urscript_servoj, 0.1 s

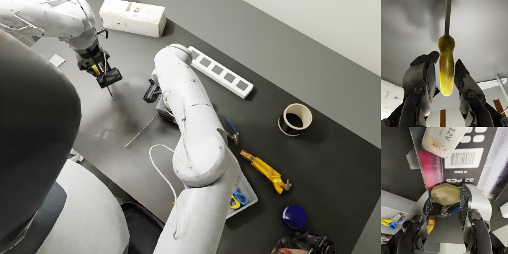R joints 4 -105 -32 -43 -4 -43 68, 466 32 70, 4 -16 -99, 97 24 0, 36. L joints -31 -33 48 -101 58 -56 -20, 384 337 121, 0 0 -100, -93 37 0, 18. Camera 154 -204 961, 28 21 -94, 60 -80 0
servoj([0.0783, -1.8249, -0.5552, -0.7508, -0.0754, -0.7484, 1.1932]) # right
rq_move(179) # right
servoj([-0.5446, -0.5676, 0.8354, -1.7586, 1.0075, -0.9814, -0.3444]) # left
rq_move(216) # left

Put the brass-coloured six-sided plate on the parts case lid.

servoj([0.0707, -1.8287, -0.5585, -0.7424, -0.0816, -0.7499, 1.1874]) # right
rq_move(151) # right
rq_move(255) # left
